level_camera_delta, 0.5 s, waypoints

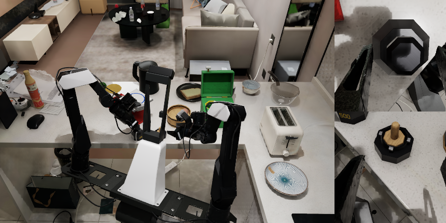R 27 894 958, -64 42 64, 70 -1 71, 68. L -167 928 1016, 41 86 29, 59 -1 -81, 54. Camera 1003, -1 63 77, 100 1 0

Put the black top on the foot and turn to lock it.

R500500500500500500501 L501502501500500500446
